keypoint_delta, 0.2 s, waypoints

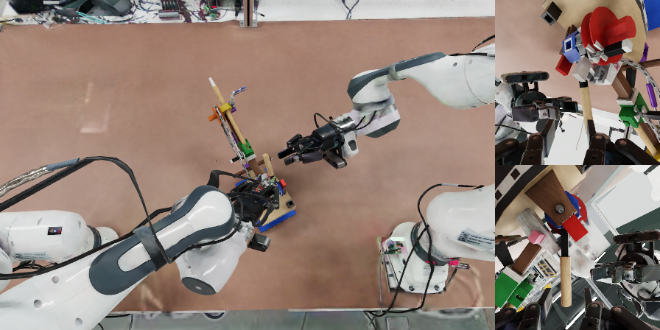R 106 813 319, -90 0 -44, 35 -60 -72, 37. L 45 777 237, 42 51 75, -90 34 28, 37. Camera 1042, -1 94 34, 100 1 0

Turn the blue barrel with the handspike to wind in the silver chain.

R494508491501505504494510509 L475480481518509487508519477
